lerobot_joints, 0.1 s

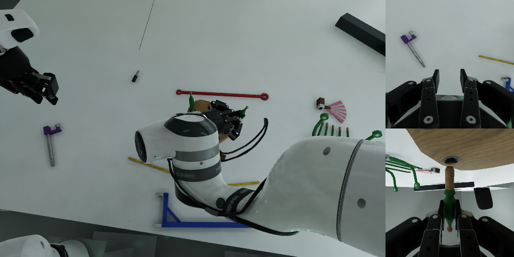R joints 32 16 25 -112 -67 91 -44, 487 -94 196, 58 -67 -45, 77 64 4, 16. L joints 25 -34 -21 -130 -11 99 10, 391 418 312, 0 0 -100, 5 -100 0, 38. Camera 140 8 756, 45 5 -89, 14 -99 1
{"right_j1.pos": 31.6, "right_j2.pos": 16.4, "right_j3.pos": 25.3, "right_j4.pos": -111.9, "right_j5.pos": -66.5, "right_j6.pos": 91.4, "right_j7.pos": -43.9, "right_grip.pos": 18, "left_j1.pos": 24.8, "left_j2.pos": -34.1, "left_j3.pos": -20.7, "left_j4.pos": -130.5, "left_j5.pos": -11.3, "left_j6.pos": 99.0, "left_j7.pos": 9.8, "left_grip.pos": 43}

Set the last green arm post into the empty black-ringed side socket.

{"right_j1.pos": 31.9, "right_j2.pos": 17.7, "right_j3.pos": 25.2, "right_j4.pos": -110.9, "right_j5.pos": -66.4, "right_j6.pos": 90.9, "right_j7.pos": -42.9, "right_grip.pos": 0, "left_j1.pos": 24.8, "left_j2.pos": -34.1, "left_j3.pos": -20.7, "left_j4.pos": -130.5, "left_j5.pos": -11.3, "left_j6.pos": 99.0, "left_j7.pos": 9.8, "left_grip.pos": 43}
